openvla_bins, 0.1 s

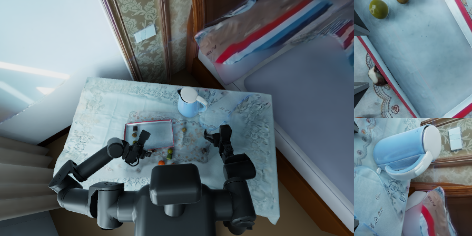R 212 53 1040, -14 -59 80, 99 -15 6, 107. L -203 203 1154, 12 12 99, 89 43 -16, 66. Camera 1219, -1 -34 -94

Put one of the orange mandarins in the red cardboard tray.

128 128 128 128 128 128 255 136 136 126 127 129 136 160
